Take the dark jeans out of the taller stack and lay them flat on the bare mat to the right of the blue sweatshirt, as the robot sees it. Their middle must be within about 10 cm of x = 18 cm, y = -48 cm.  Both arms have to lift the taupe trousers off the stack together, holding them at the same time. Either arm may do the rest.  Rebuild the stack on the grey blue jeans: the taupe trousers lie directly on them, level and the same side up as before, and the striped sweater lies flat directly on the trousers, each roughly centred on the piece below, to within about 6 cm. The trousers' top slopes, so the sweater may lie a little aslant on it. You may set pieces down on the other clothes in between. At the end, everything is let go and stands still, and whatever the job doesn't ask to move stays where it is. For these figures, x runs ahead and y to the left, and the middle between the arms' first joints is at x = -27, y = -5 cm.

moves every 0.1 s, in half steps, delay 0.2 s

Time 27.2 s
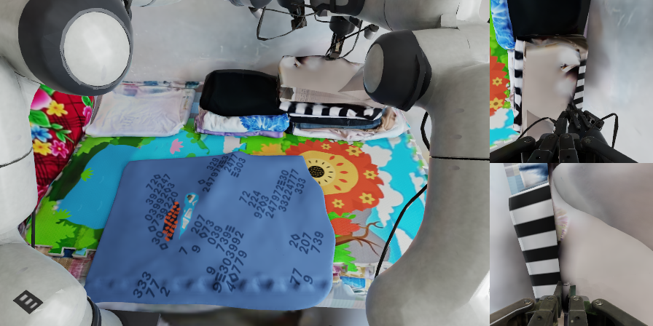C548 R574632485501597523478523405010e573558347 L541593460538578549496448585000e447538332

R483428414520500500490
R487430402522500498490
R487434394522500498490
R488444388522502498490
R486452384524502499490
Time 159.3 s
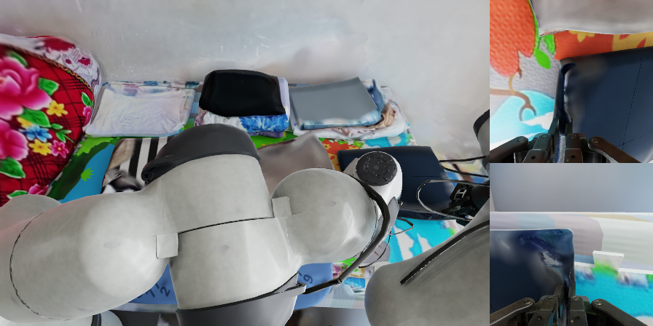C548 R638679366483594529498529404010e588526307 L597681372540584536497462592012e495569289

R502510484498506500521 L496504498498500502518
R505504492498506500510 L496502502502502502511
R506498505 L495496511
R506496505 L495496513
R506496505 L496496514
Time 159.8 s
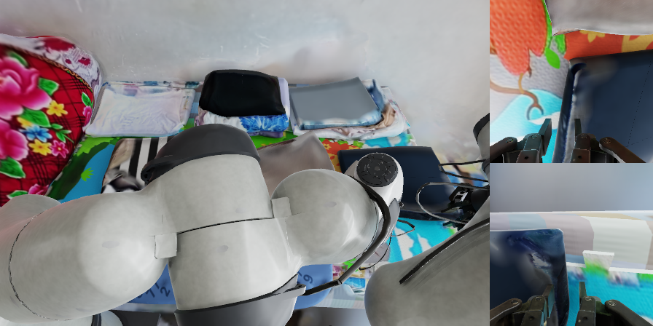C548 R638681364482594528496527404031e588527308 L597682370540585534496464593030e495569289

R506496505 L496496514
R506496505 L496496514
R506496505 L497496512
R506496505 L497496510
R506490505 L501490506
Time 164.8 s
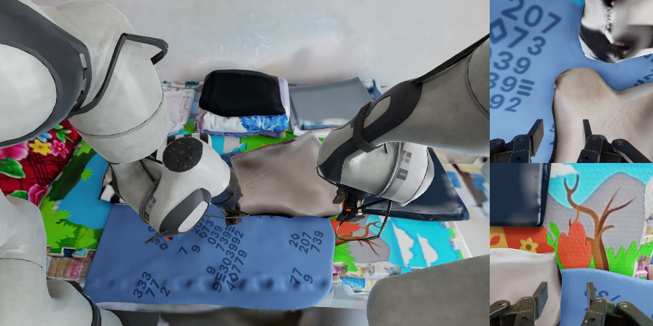C548 R563672363487599506502506400048e571520280 L499675370525590535489467594048e447526306

R473484529 L521470512501496490500
R475482529 L525470511501498490500
R474482531 L525470513501496490500
R474482531 L523470515503496490500
R477484526 L521472514503496492500
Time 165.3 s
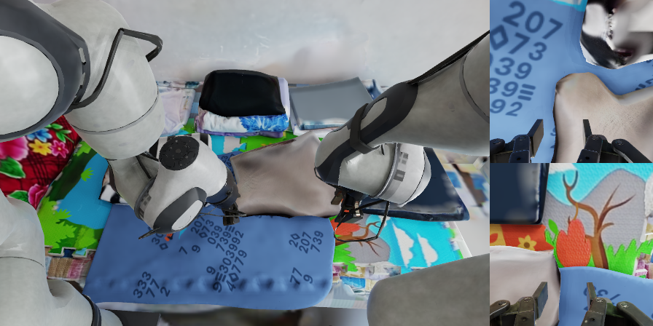C548 R562672363488599506502506400048e571520281 L497676370526590534489468594048e446526307

R484490516 L515480512503498494500
R493496505 L509490507
L504498504
R504500496 L502504504
R504500496 L502506502
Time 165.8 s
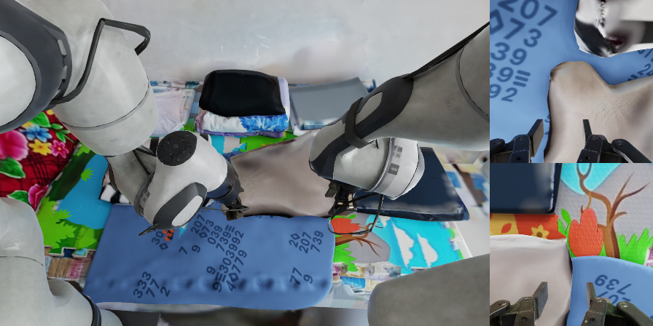C548 R559670367487599508501508400048e571520281 L500671371529589535486467593048e443525306

L502506502
L502506502
L502506502
L502506504
L502506504
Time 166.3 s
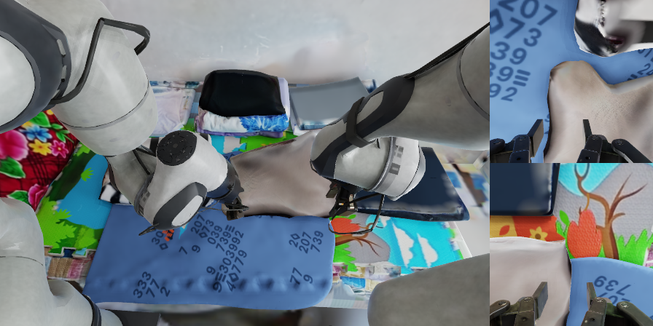C548 R559670367486599507501508400048e571520282 L500671371529589535486467593048e443525306

L502506502
L500506502
L500506502
R500502500 L500510502
R500506502 L500514502
R500516504502496500500 L498522500498498502500
R499526508502494500500 L498528500
R499540512504494500500 L498536500498496500500
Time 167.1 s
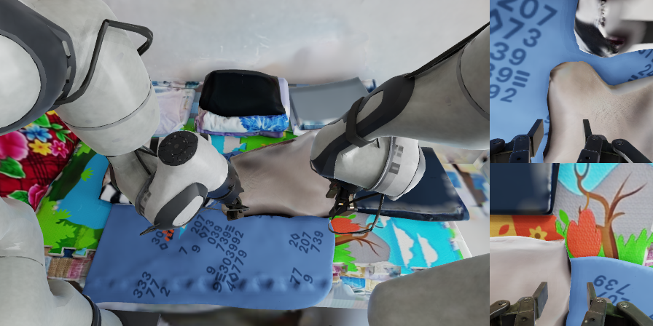C548 R559670366486599507501507400048e571520282 L500672371528589535486467594048e444526307

R500550516504494498500 L498542502498494500500
R502554518504494498500 L498544502
R504554519504494496500 L500542502500496500500
R506546519504494496500 L500536502
R506534515502496496500 L502524504
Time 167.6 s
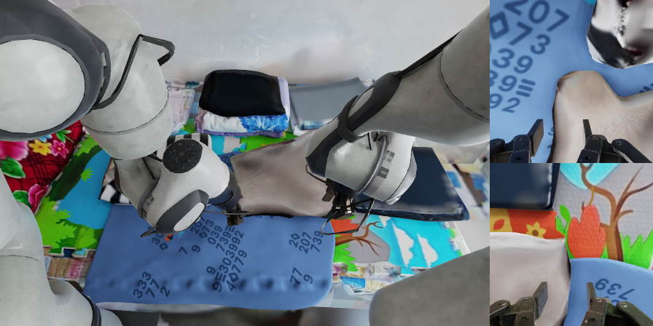C548 R557675367484598508505509400048e570521289 L499679371526590534483469594048e449528310

R507526513502498496500 L502518504500498498500
R509522513504498496500 L502514504
R509522513505498494500 L500514502
R509526511505498494500 L500512502
R507528511503498494500 L500512502500500498500
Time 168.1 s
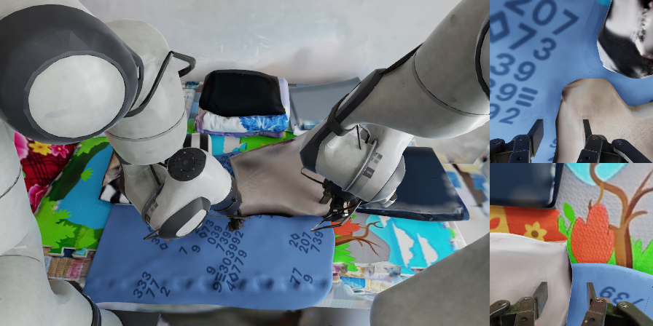C548 R557680369483598508507509401048e568522297 L499684371525591534481470594048e455532313

R507530509503498494500 L500512502
R507528507501498494460 L502506502500500498460
R508528505501498494460 L502504502500500498460e496504514
R506526503501500494460 L500504502500500498460e496504514
R507530491499500494469 L501510490498502502468
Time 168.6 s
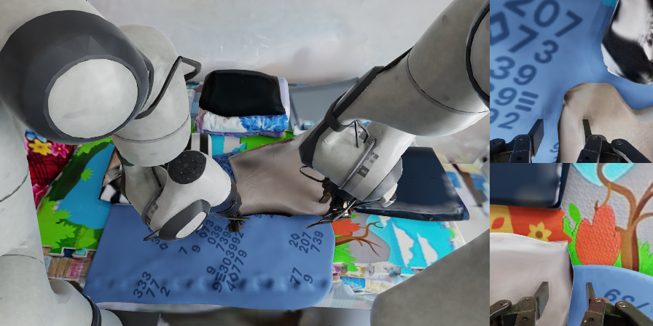C548 R557680371482598510508512401039e568523299 L499685371525590535480470593040e456533315

R508532483497498494484 L500510480498504504483
R508530483497498492490 L498510480498504504487
R508528483495498493490 L498508482498504504487
R508528483495498493490 L498508482498504504487
R508528483495498493490 L498508482
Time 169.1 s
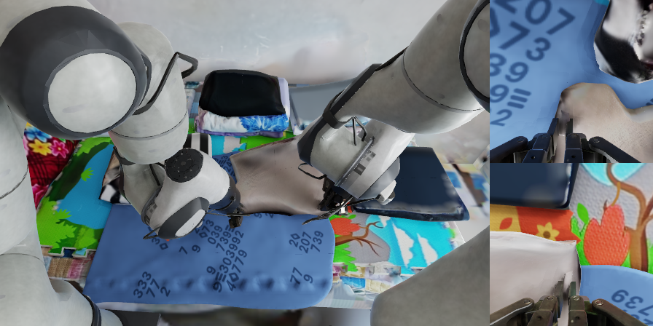C548 R557680372482598512507513401010e567523300 L499684373526590536479470593013e455533316

R508528483495498493490 L498508482
R508528483495498493490 L498508482
R508528483495498493490 L498508484
R508526483495498493490 L498508484
R508526483495498493490 L498508484
R508526483495498493490 L498508484
R508526483495498493490 L498508484
R508526483495498493490 L498508484
R508526483495498493490 L498508484
R508526483495498493490 L498508484
R508526483495498493490 L498506484
R508526483495498493490 L498506484
R508526483495498493490 L498506486
R508526483495498493490 L498506486
R508526483495498493490 L498506486
R508526483495498493490 L498506486
R508524483495498493490 L498504486
R506520485495498493490 L497502488
R505514487495498493490 L497496490
R505506489495498493490 L497488492498502500490
R505496492496498496490 L496478496
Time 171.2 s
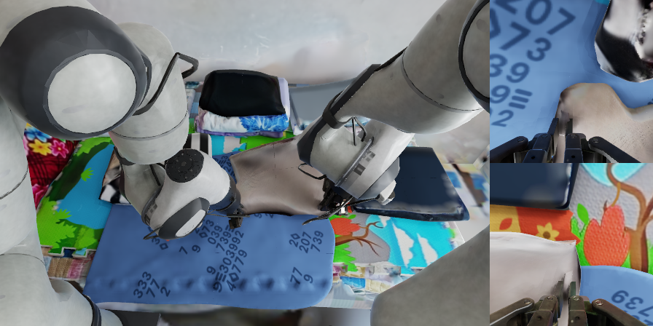C548 R557680372483598512507513401010e567523300 L499685372526590535480469593012e455533316

R503484494 L498468500498502498490
R502470500 L497456506
R500456504 L496442514499500494490
R497442510 L495428524501500492490
R496428516 L495416532503498490490
